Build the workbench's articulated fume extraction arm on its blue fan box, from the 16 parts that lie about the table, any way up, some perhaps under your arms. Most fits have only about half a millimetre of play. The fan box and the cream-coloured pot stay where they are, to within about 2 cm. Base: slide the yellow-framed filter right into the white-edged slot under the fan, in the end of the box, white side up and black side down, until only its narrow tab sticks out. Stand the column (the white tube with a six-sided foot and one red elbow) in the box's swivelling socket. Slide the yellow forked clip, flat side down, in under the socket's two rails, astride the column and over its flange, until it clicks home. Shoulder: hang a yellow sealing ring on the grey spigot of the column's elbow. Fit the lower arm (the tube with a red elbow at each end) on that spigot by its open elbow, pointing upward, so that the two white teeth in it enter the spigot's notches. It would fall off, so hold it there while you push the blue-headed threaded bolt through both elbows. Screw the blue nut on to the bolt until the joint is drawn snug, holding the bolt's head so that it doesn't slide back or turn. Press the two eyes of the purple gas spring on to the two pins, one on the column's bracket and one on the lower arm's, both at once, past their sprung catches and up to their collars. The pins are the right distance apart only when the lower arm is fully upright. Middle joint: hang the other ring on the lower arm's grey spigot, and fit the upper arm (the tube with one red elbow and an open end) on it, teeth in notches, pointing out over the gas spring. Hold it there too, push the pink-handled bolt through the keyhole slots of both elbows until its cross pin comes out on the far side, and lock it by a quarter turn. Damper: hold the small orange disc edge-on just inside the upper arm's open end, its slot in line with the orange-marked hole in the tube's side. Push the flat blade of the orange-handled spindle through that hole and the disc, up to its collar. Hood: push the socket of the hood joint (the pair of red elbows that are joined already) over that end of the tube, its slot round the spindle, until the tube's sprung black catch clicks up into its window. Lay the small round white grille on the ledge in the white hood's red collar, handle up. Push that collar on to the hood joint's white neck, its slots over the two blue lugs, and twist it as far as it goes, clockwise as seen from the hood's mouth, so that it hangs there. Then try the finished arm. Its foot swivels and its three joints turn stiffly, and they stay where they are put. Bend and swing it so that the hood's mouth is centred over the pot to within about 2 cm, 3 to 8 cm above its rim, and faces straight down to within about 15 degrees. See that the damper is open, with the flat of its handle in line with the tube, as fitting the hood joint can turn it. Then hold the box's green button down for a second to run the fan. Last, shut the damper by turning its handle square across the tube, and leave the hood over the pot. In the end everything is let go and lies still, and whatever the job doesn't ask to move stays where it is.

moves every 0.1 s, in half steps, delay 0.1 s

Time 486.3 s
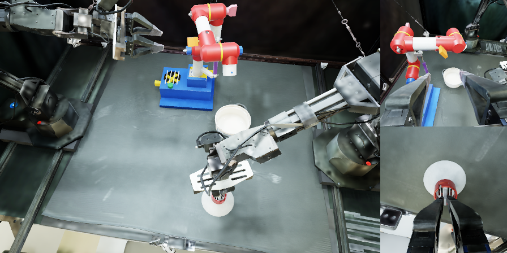C558 R519681307501600500597499522004 L485610380595530510511498401048

R498512499
R500510500
R500506500
R500506500
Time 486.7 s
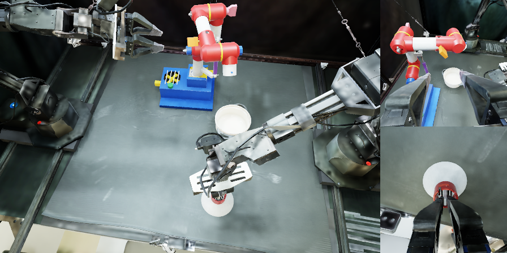C558 R519683307501600500597499522004 L485610380595530510511498401048

R500504500
hold
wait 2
R500502500499498502540
R500500500499498502540
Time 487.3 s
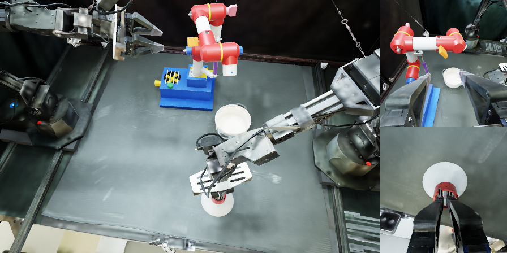C558 R519684307501600500597500522009 L485610380595530510511498401048

R500500500500500500540
R500498500500500500540
R502500501500500500540
R502500501500500500540
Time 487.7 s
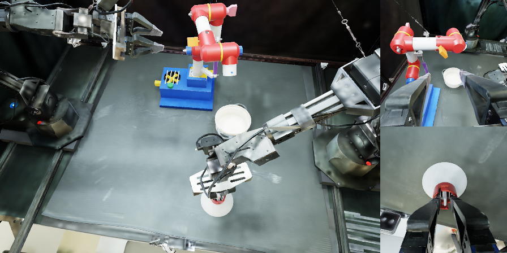C558 R518684307500600499597500523014 L485610380595530510511498401048

R500500500500500500540
R500500500500500500540
R501482503500500500540
R502462501500500500540
R509442505508498501540
R512426507516494502540
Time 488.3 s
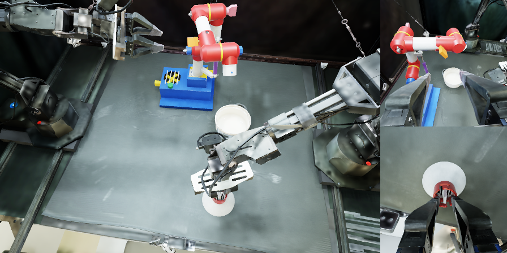C558 R520681308502600501597498523028 L485610380595530510511498401048

R526436516538488505523
R536452524556482510506
R534476523562474516500
R526492522561470520500
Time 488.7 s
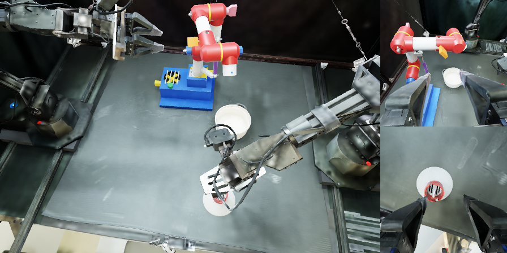C558 R526673311499597525595494529059 L485610380595530510511498401048

R514496520555468524500
R503492514550466527500
R497490501544462531500
R493490491542460532500
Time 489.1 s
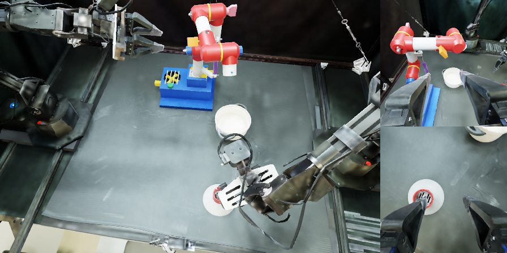C558 R529673313479582554589493545059 L485610380595530510511498401048

R490492475536454534500
R487496465532452535500
R490512458525454530500
R492524457521458525500
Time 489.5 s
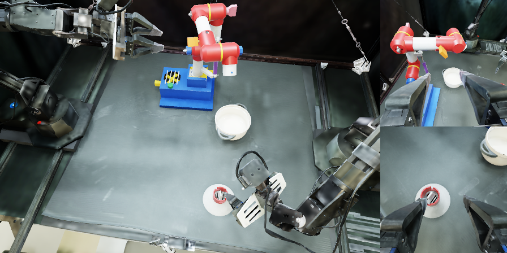C558 R528673309448562559575499566059 L485610380595530510511498401048

R497530461515464518500
R499532461512466515500
R500522477507480509500
R499510491505490504500
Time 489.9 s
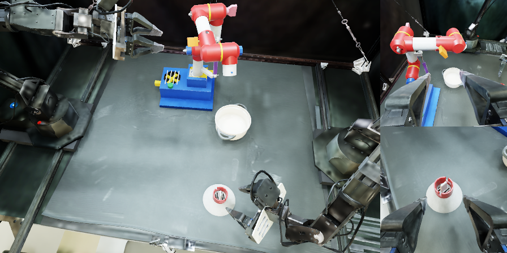C558 R527677302430551550559502581059 L485610380595530510511498401048

hold
R499502504
R499502504
R501502504
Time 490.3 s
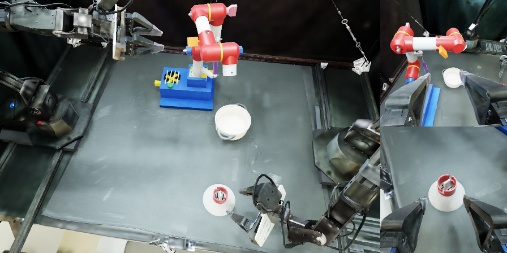C558 R527678301428550549557501582059 L485610380595530510511498401048

hold
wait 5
R485512512500504500500
R475520521500506500500
R474518520498506499500
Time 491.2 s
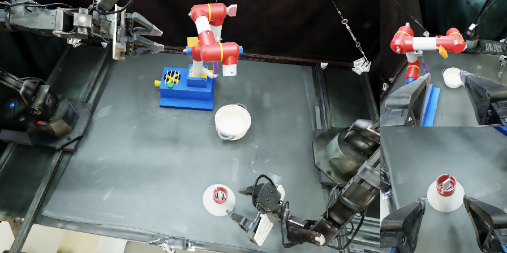C558 R527680302429549550557500582059 L485610380595530510511498401048

R474514514
R474510508
R475508506
R482504502
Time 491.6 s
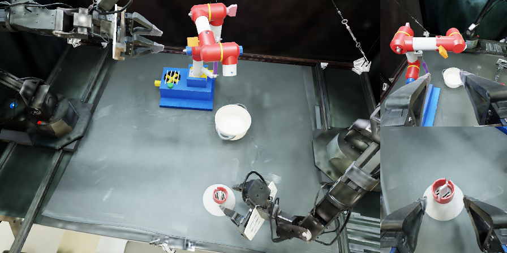C558 R523683306430550551559499581059 L485610380595530510511498401048

R482502502
R482504502
R482504502
R485502501
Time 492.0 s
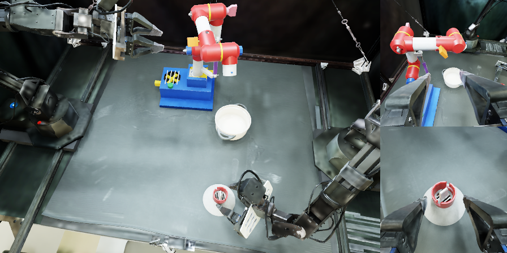C558 R521684307430550551559499581059 L485610380595530510511498401048

R485500501
R487502502
R487500500
R491498497
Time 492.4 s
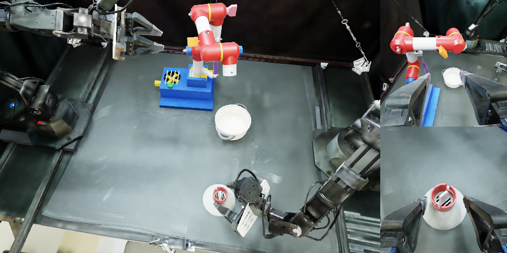C558 R520685309430550551559499581059 L485610380595530510511498401048

R493496495
R491496495
R493496495
R495496496
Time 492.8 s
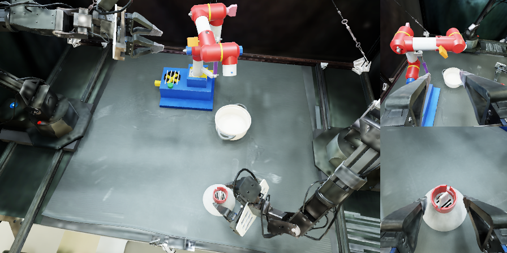C558 R519685308430550551559500581059 L485610380595530510511498401048

R496498499
hold
hold
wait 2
R500498500500502500460
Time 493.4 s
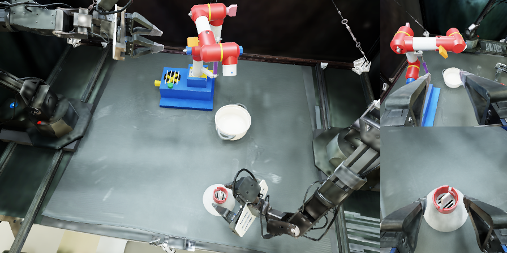C558 R519685308430550551559501581059 L485610380595530510511498401048

R500500500500502500460
R500498500500500500460
R502500501502500501460
R502500501502500501460
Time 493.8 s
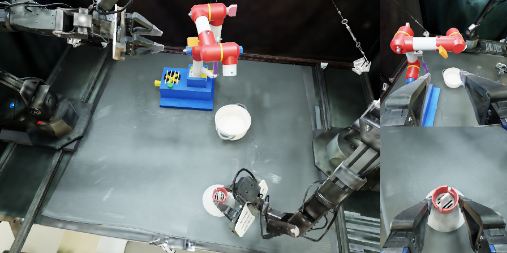C558 R519685308430550551559501580041 L485610380595530510511498401048

R502502501501500498460
hold
hold
hold
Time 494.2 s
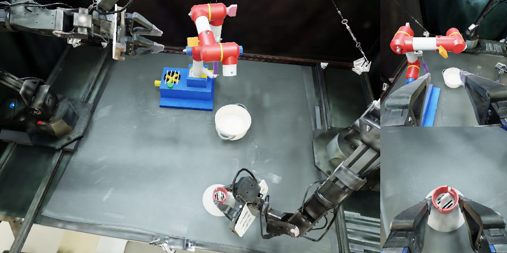C558 R519685308430550551560501580041 L485610380595530510511498401048

hold
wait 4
R500480500
R500462500
R496436511499506502490
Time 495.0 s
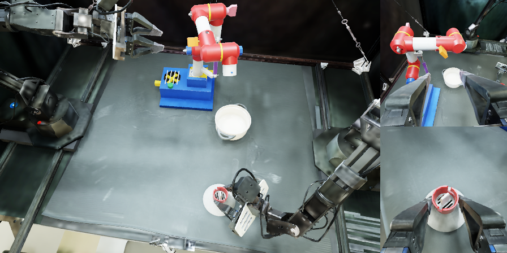C558 R519684308431551551559500581041 L485610380595530510511498401048

R493418525497512501490
R488416562493528495490
R485424595488540491490
R489428613483546488490
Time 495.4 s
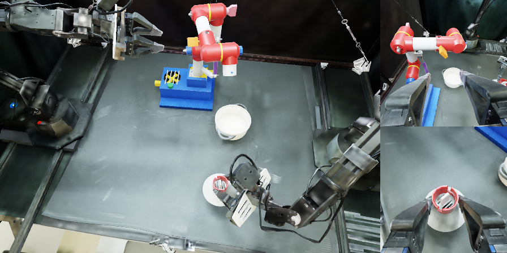C558 R518670317440555558569498573041 L485610380595530510511498401048

R495428613479548486490
R504424606475544487490
R510422601471540487490
R516416595464534489490
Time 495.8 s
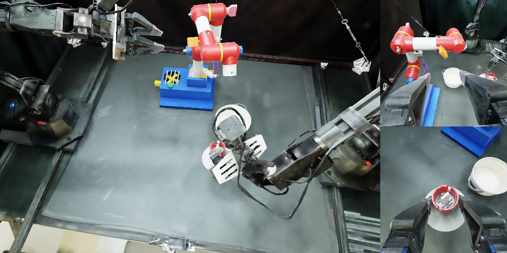C558 R518660334460567563583497555041 L485610380595530510511498401048

R520410590460530492490
R523408578458522500490
R523408570458518504490
R519424558462510510490
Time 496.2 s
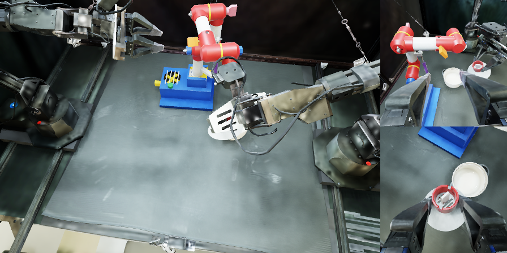C558 R522645350474582551591503541041 L485610380595530510511498401048

R518442551465506513490
R510462542474504514490
R503476537479502516490
R495474530488500510490
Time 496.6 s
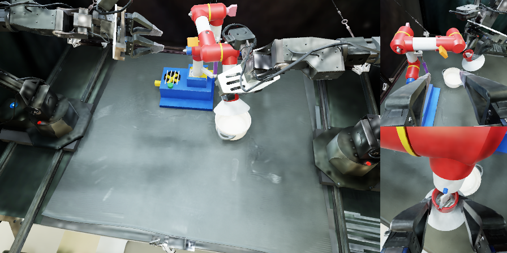C558 R527636360470589534592517536041 L485610380595530510511498401048

R492468527495502507490
R493478514
R492488505
R493492502
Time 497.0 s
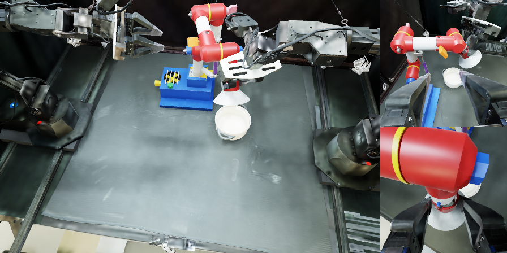C558 R527633363469589532592519535041 L485610380595530510511498401048

R493494502
R493496502
R492496499
R494498500
R496500501
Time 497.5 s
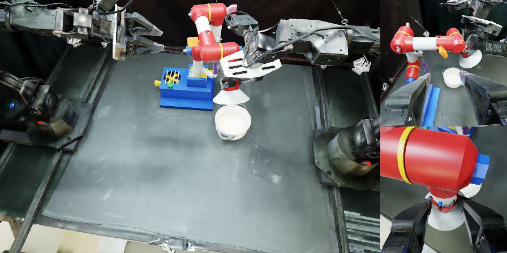C558 R526632363468589532592520535041 L485610380595530510511498401048

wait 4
R499496502
R499496502
R501494504497502501490
R501494504
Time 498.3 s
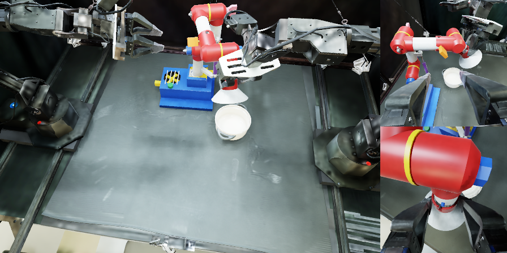C558 R525631363468589532591521535041 L485610380595530510511498401048

R502494507
R502492507
R503496503
hold
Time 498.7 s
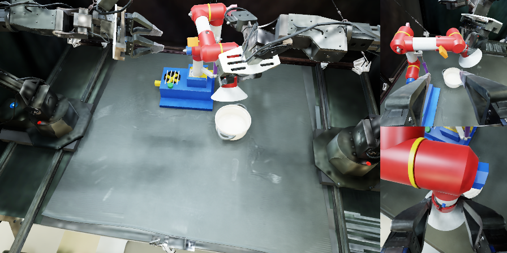C558 R525630364467589532592521534041 L485610380595530510511498401048

hold
hold
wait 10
R502498501498500499490
hold
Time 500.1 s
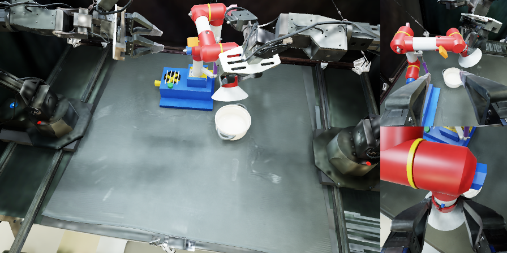C558 R526630364468590531592521534041 L485610380595530510511498401048

hold
hold
R496496499
hold
hold
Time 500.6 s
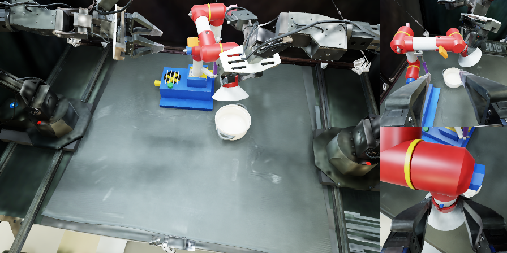C558 R526630364468590531592521534041 L485610380595530510511498401048

hold
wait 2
R499500502501496504490
R501500503500492506490
R503500503501494504490
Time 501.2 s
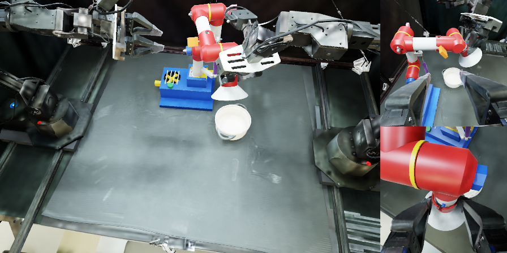C558 R525630364466589530591522535041 L485610380595530510511498401048

R505502504
R502502505501504496490
R502502505500508494490
R502500505501512492490
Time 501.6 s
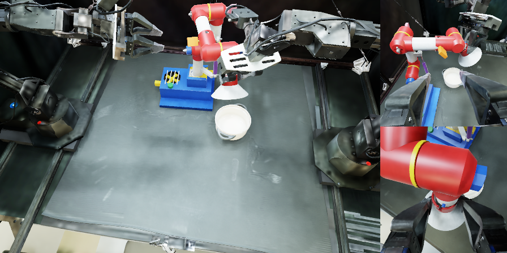C558 R526629365466589530591522536041 L485610380595530510511498401048

R501498504501512492490
R499498502502508494490
R498496499
R497498501499498502490
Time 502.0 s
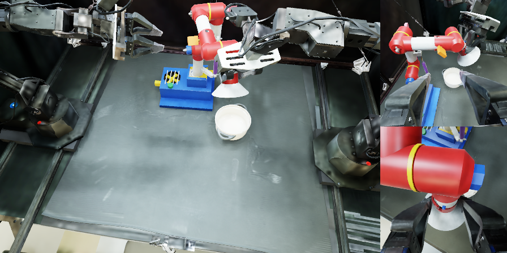C558 R526629366471590532593519531041 L485610380595530510511498401048

R496496499500492506490
R499494502501490509490
R502498505499490508490
R504500506500494506490
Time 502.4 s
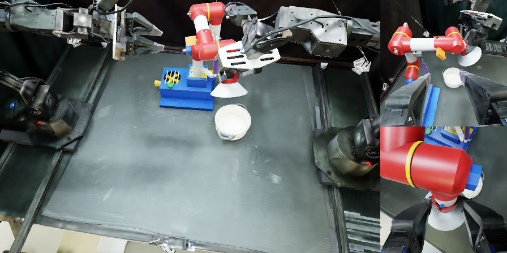C558 R525628366466589530591523536041 L485610380595530510511498401048

R504502506
R503500503501502498490
R503502503500508494490
R503500503500508494490
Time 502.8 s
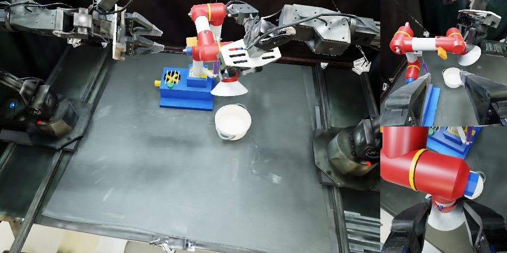C558 R525627366466589530591523536041 L485610380595530510511498401048

R502502505501506496490
hold
hold
hold
